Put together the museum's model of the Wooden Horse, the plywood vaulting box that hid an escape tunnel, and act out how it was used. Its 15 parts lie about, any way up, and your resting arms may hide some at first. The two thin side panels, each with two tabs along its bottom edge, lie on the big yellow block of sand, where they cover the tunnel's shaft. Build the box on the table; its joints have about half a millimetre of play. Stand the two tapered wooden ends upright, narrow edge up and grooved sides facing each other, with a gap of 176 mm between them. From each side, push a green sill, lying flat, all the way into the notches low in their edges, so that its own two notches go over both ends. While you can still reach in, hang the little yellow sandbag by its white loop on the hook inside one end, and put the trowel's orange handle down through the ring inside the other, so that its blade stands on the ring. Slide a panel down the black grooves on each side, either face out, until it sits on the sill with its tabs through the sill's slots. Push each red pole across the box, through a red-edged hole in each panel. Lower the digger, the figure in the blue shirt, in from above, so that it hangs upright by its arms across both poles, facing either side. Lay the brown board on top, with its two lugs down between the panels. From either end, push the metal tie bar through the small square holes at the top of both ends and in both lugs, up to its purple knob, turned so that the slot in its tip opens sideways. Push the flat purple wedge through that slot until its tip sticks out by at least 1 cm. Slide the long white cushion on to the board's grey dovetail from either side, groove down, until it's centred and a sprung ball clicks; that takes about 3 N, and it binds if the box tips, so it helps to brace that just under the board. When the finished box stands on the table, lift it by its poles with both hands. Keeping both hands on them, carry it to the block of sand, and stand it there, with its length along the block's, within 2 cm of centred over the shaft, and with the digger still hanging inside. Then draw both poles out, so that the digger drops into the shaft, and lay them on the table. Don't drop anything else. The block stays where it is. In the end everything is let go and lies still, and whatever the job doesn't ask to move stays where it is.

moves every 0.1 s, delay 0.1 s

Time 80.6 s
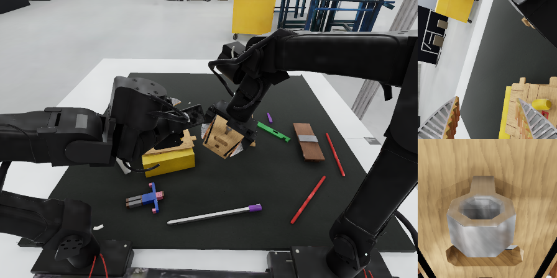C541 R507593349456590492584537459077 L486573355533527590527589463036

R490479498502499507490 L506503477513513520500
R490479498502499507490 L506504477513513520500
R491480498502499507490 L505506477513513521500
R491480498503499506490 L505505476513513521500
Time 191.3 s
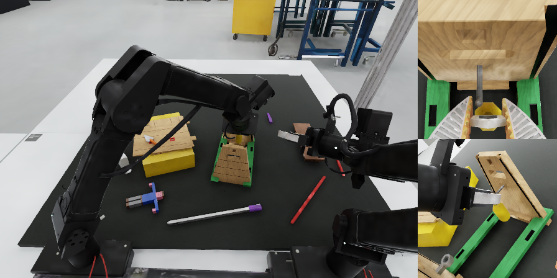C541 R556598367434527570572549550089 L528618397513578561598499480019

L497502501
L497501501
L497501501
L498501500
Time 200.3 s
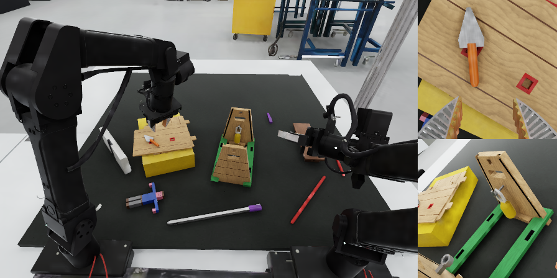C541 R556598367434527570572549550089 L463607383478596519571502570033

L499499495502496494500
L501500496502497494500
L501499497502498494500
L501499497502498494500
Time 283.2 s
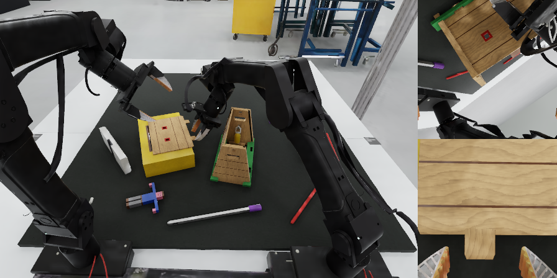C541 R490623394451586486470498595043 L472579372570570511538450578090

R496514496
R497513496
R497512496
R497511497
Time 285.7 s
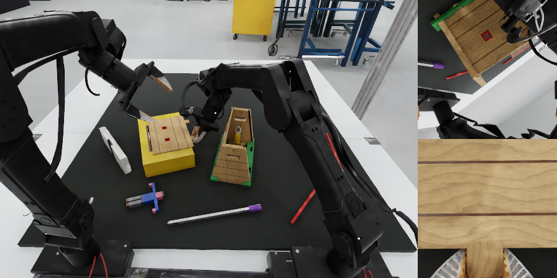C541 R489627393452587486472500596019 L472579372570570511538450578090

R504481495497500499490 L500500501500500500460
R503468495 L500499501500500500460
R502458497 L500499500500501500477
R506454495500499501490 L499491502507503499487
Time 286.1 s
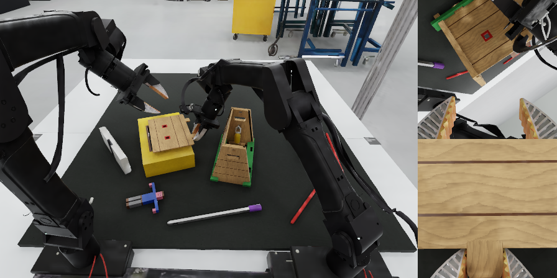C541 R490622393453587485472502596019 L472579372570570511538450578036

R511456491501499501490 L497483503513505499500
R522461479 L495473505520508499500
R528453472 L493464507526510498500
R531447468503499503490 L493462507527511498500
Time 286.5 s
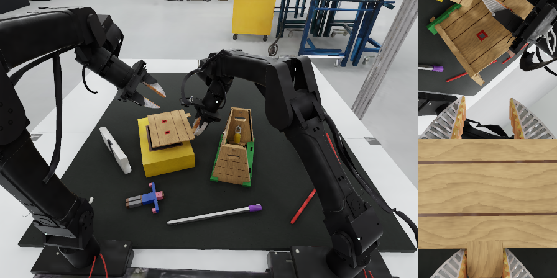C541 R491617391455588483472504596019 L471577373570570513540445573029

R531445472505499504490 L495464505526511498500
R527455477505499504490 L498470502521510498500
R526462476504499504490 L498471502521511497500
R528466472503498503490 L498469503522511497500
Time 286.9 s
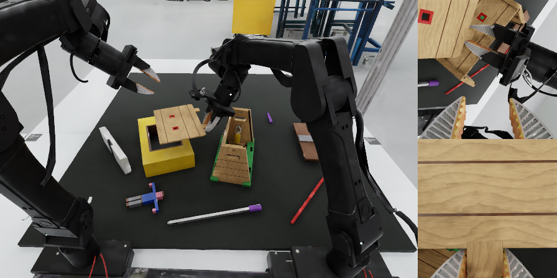C541 R500605380455588483473504596019 L468566375572565525546429554029

R525467474503498504490 L498471503521510497500
R525461477504500506490 L499467505524510497500
R524459477504502509490 L499464508527511497500
R520461485503507514490 L505467517531511497500
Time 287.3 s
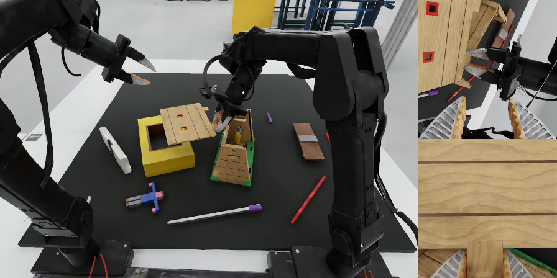C541 R508599374455588484474504596019 L467559376574560530549421538029

R514462492503510519490 L512472524534512497500
R506466503504513522490 L523485530533512497500
R500469509504514524490 L530497534532511497500
R496472510504511521490 L529503529525510497500
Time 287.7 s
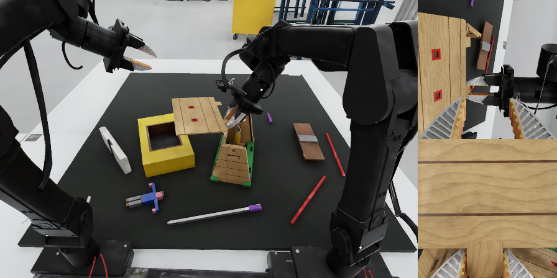C541 R515594371445583490484502599019 L469554382577550539550414512029

R495471511505511521490 L526504527520507498500
R495470511505511521490 L523504525516505498500
R497471508506509518490 L519508521510503499500
R497469508506508517490 L517516520505501499500
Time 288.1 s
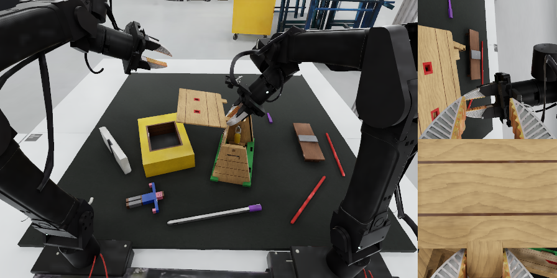C541 R515593373434575496497503600019 L477554387581542541549413492029

R497470508507507516490 L514518519501500500500
R497472506506506515490 L513518516
R499472507506507516490 L512518514
R499471508506507517490 L510516512
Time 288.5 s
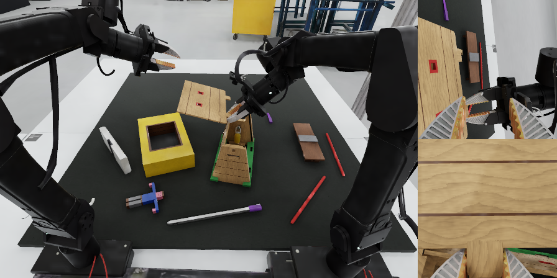C541 R515591375429570502505503600019 L482556390582541540549413490029

R499471506507505515490 L508515510
R498470507508505515490 L505514510
R498469507508506516490 L503514510
R499469506507507516490 L502514509
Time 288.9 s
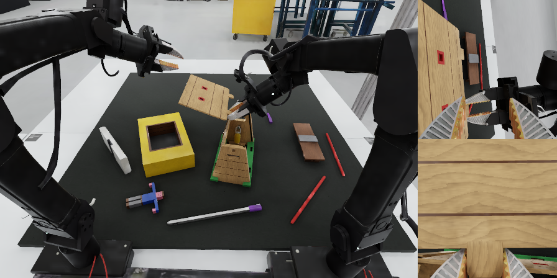C541 R516590377424564507512504599019 L483557390582541541548413489029

R501469507507507516490 L502514509
R500470506508505514490 L502514508
R500472504508504512490 L502512507
R499473502508502510490 L502506504
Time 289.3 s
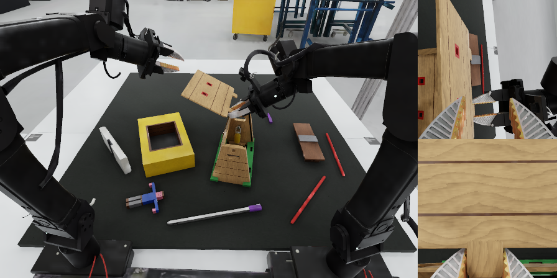C541 R517589378420559513520506598019 L483559391582541541549413490029

R499474502508500509490 L501501502
R499474501508499508490
R499475501508499507490
R499476500508498507490
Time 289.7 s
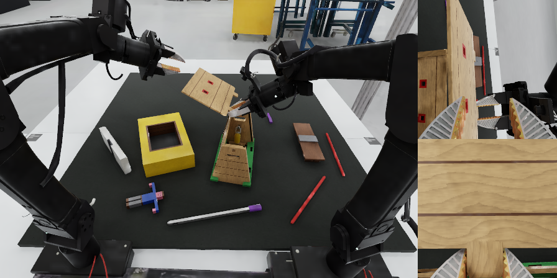C541 R516588378419556515522507597019 L484560392581541541549413490029

R499479500508498506490
R499486500505499504490
R500495500503499502490
hold
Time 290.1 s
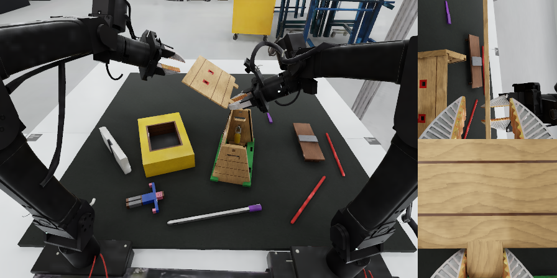C541 R516582378415550518521501598019 L484560392581541541549413490029

R501503500
R501502500
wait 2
L505501503
L510503506
L516505510
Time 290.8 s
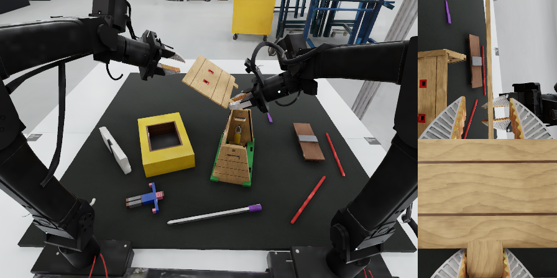C541 R516582378415550517521501598019 L484561392582541541549413490029

L518504512
L514500512
L511496511503498499500
L510494511503498499500
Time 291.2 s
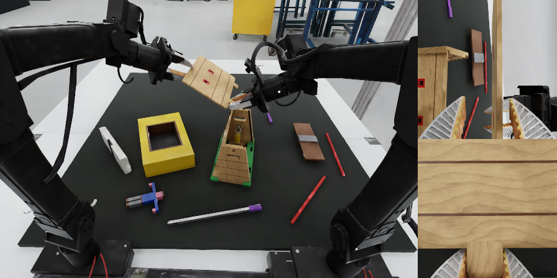C541 R516582378415550517521501598019 L489565394582543538549413492029

L510495510503499499500
L510496510503499500500
L507494509503499499500
L507493508504499499500
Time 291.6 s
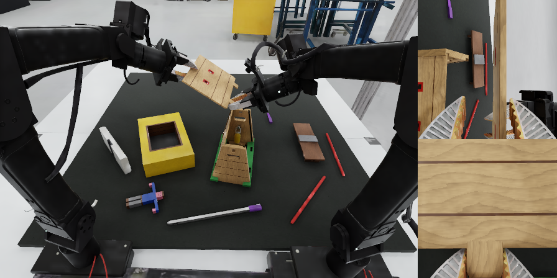C541 R516582378415550517521501598019 L492567395581544538550413493029

L508492508504499499500
L507493507503500499500
L505493507
L502492507503499499500
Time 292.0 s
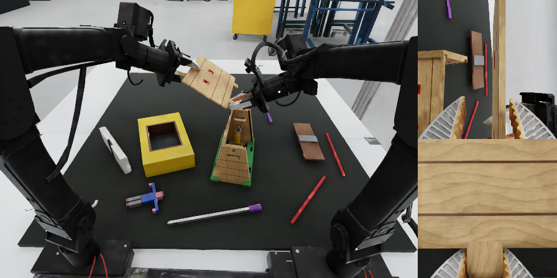C541 R516582378415550517521501598019 L494567396581544538550413493029

L502489506504499499500
L502488505504499499500
L502489505504500499500
L502489504504500499500
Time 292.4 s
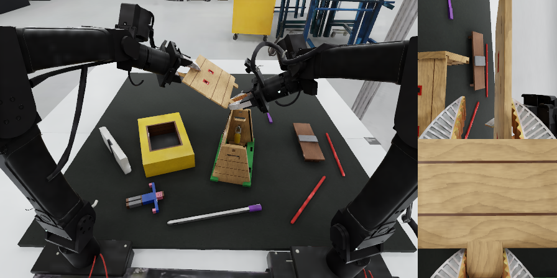C541 R516582378415550517521501598019 L494568396581544539550414493029

L502490504503500499500
L501493503
L501497502
L500500501
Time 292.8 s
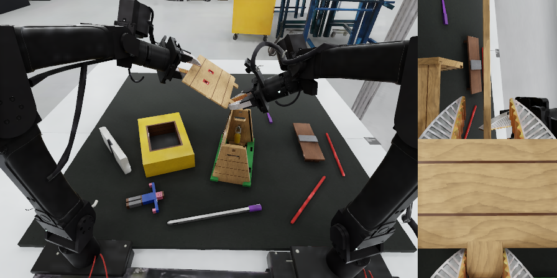C541 R516582378415550518521501598019 L494565397582542540549413491029

hold
hold
hold
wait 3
L500501499500500500471
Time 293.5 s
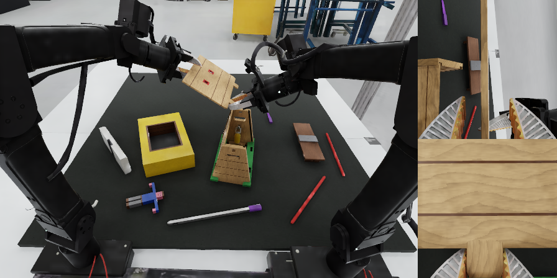C541 R516582378415550518521501598019 L494565398582542540549413491029

L500501499500500500472
L500501499500500500490
hold
hold
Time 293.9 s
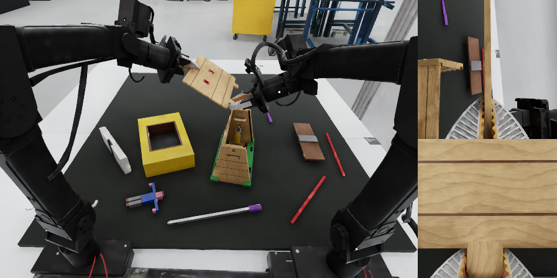C541 R516582378415550518521501598020 L494565398581542540549413491004

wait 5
R500500500499500500521
R499500500499500500521
R501500499499500500518
R502499499
R503498499
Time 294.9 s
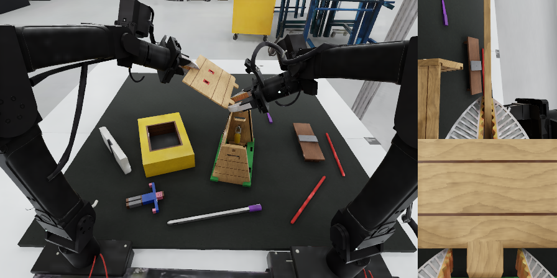C541 R516582378415550518521501598039 L494565398581542540549413491004

R504497499
R503496499
R502495499
R500494499
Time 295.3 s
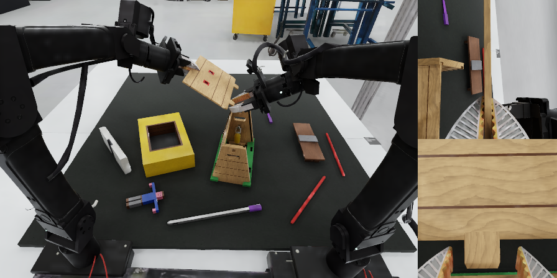C541 R518583378416551518522502598039 L494565398581542540549413491004

R499494499
R499493500
R499493500
R499493500
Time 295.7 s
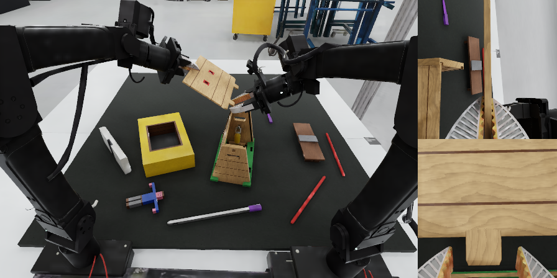C541 R518583378416551517522503598039 L494565398581542540549413491004

R499493500
R499493501
R499493501
R499495501
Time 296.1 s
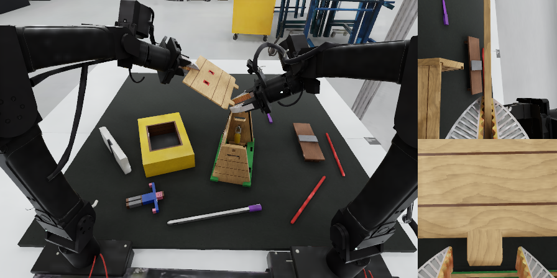C541 R518583378416551517521503598039 L494565398581542540549413491004

R499497500
hold
hold
hold
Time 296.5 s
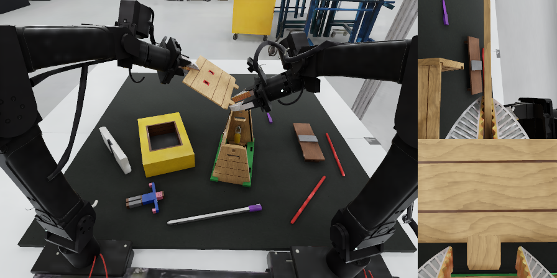C541 R518582378415550517521502598039 L494565398581542540549413491004

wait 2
R505498497
R511496494499499500500
R518492492
R521489491
R521488491
R520489490
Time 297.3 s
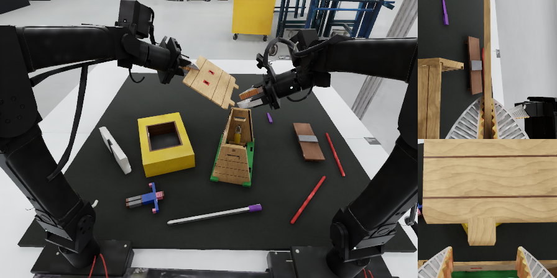C541 R524578378415550518522501598039 L494565398581542540549413491004

R515492491 L499501500499500501497
R511495492499498499500 L498503500499499502497
R515504490499499500540 L502502496500499508497
R523511490499500500540 L507502492501498514497
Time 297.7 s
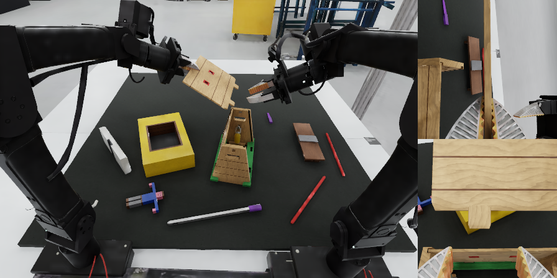C541 R529575377415550519521499598048 L494566398581542540549414491004

R533517490499502500532 L513498487503498519497
R537525487497502500512 L514490488507498522497
R529527485495500500507 L508490492507498520497
R529527485495500500500 L506492492507497523497
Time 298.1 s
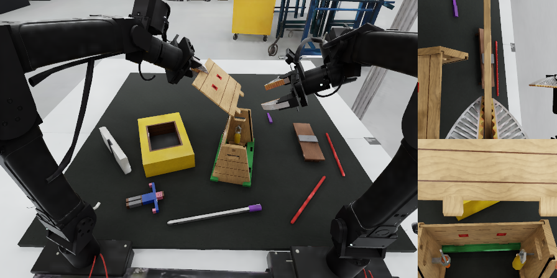C541 R540576377417549525526495596089 L501565393575552540561421489004

R530528486495500501500 L507495491507496526497
R522527487493500502500 L505498495505497521497
R515527489492500502500 L506503495505497523497
R509526491491500503500 L506511497503496527497
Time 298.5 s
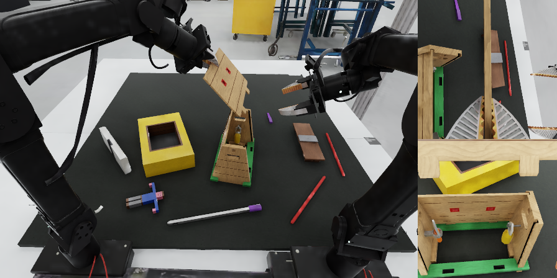C541 R551578376419550530529491595089 L507558387567559545572433482004

R505524492490500503500 L511509495505496531497
R503523493489500503500 L516504490506498532497
R499521492489499504500 L512504490506497531497
R498520492489499504500 L509506494506496530497
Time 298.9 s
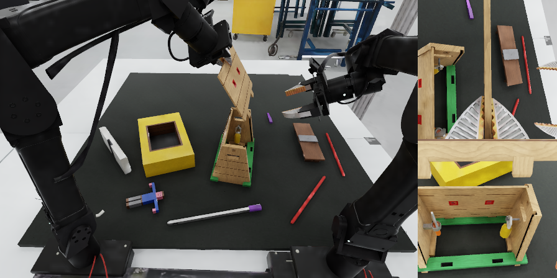C541 R553580375419550530529491595089 L516555383554568549583449478004

R498519493490500504500 L506516499504495526497
R498518493490500503500 L505523503503496523497
R498516494491500503500 L501533507501496519497
R499510496494500502500 L500533510500496515497
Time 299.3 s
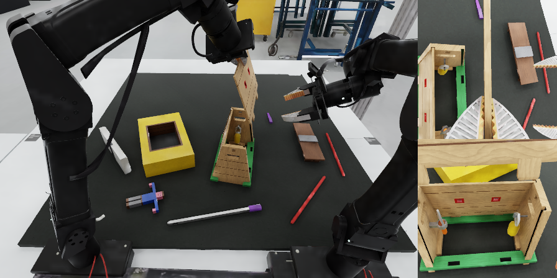C541 R552583374418550527529496596089 L523555380543574553591465476004

R499504498 L498529510500497511497
L498529509500497510497
L499530509499497510497
L501527509500498509497
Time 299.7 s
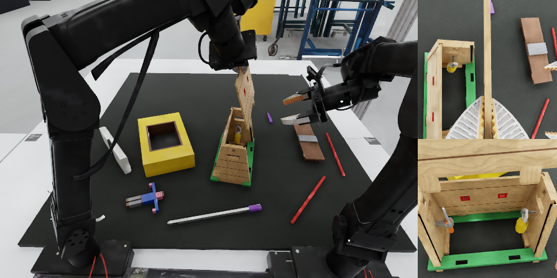C541 R552584374417550525529500596089 L523560381537577553593470478004

L502525509500498508497
L502525509500498507497
L502527509499498508497
L502527508499498508497
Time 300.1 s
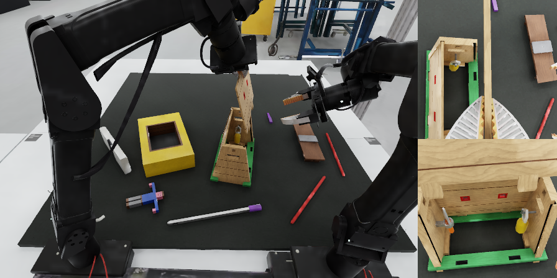C541 R552584374417550525529500596089 L523562381536577552593472478004

L501525508499498508497
L501522508500498507497
L500520508500498507497
L500520508500498507497
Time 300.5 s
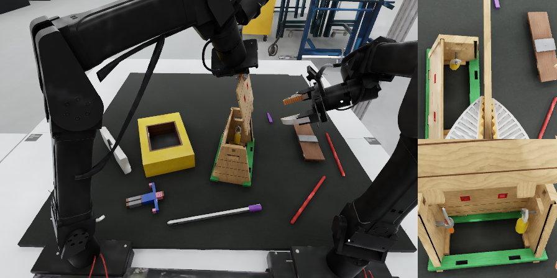C541 R552584374417550525529500596089 L524564381535578552594472478004

L499519507500498507497
L499519507500498507497
L499517506500498506497
L499511504500499504497
